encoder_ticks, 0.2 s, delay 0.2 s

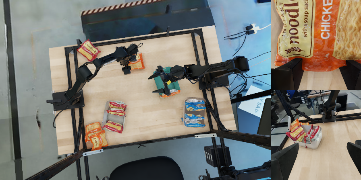R joints -2 71 47 2 -11 7, -18 -54 252, -16 91 -37, 98 10 -18, 79. L joints 29 126 90 -50 3 24, 194 81 13, -1 -7 -100, -100 -7 2, 49. Camera -209 74 1448, 15 -2 -99, -15 -99 0
2020,2857,2583,2069,1921,2125,79,2381,3484,3073,1477,2084,2322,49

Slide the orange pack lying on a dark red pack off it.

2020,2857,2583,2069,1921,2125,80,2365,3536,3164,1440,2082,2300,50
